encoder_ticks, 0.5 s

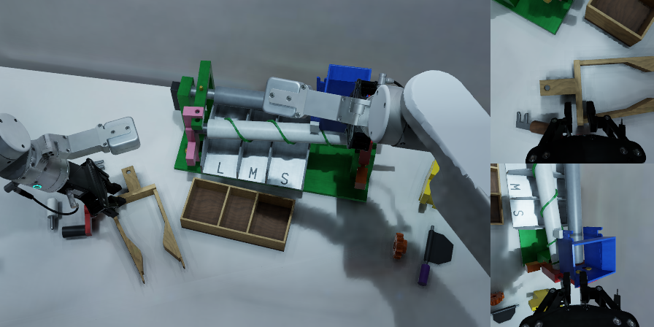R joints 92 23 -83 -65 6 38 57, 650 -74 232, 54 20 -82, 84 -1 55, 11. L joints -66 43 70 -55 -24 29 -61, 577 267 34, 25 -43 -86, -86 -50 0, 18. Camera 103 -15 1043, 48 8 -87, 15 -99 0
3089,2307,1100,1303,2114,2475,2698,11,1299,2534,2844,1423,1774,2376,1360,18

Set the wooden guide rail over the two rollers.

3089,2307,1100,1303,2114,2475,2698,10,1303,2519,2848,1439,1779,2371,1366,0
